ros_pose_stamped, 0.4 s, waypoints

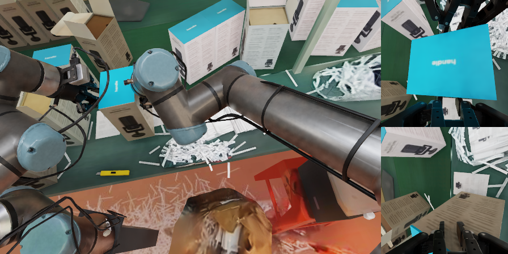R 448 280 237, 41 49 -77, -77 -27 -58, 25. L 406 401 240, 42 -12 -90, -88 -31 -37, 26. Camera 77 2 749, 44 16 -88, 18 -98 -9
right_pose: {position: {x: 0.4482, y: 0.2797, z: 0.2373}, orientation: {x: -0.796, y: 0.502, z: -0.045, w: 0.335}}
right_gripper: {position: 0.0248}
left_pose: {position: {x: 0.4058, y: 0.4013, z: 0.2400}, orientation: {x: -0.782, y: 0.581, z: -0.211, w: 0.079}}
left_gripper: {position: 0.0262}

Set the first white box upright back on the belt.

right_pose: {position: {x: 0.5765, y: 0.2674, z: 0.2417}, orientation: {x: -0.796, y: 0.500, z: -0.043, w: 0.338}}
left_pose: {position: {x: 0.5352, y: 0.3863, z: 0.2431}, orientation: {x: -0.780, y: 0.583, z: -0.216, w: 0.078}}
left_gripper: {position: 0.0264}
